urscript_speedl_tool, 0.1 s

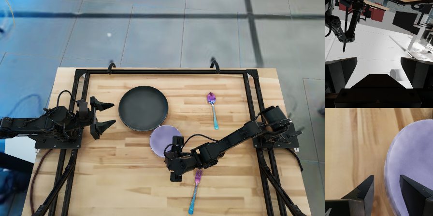R 22 971 189, -66 72 21, 9 -20 98, 29. L -200 813 336, 97 -5 23, -21 26 94, 80. Camera 1030, 0 91 40, 100 0 0

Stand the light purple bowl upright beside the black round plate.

speedl(in_tool([0.002, 0.010, -0.096, 0.08, -0.11, 0.37]), a=5) # right
rq_move(161) # right
speedl(in_tool([0.000, 0.000, 0.000, 0.00, 0.00, 0.00]), a=5) # left
rq_move(0) # left
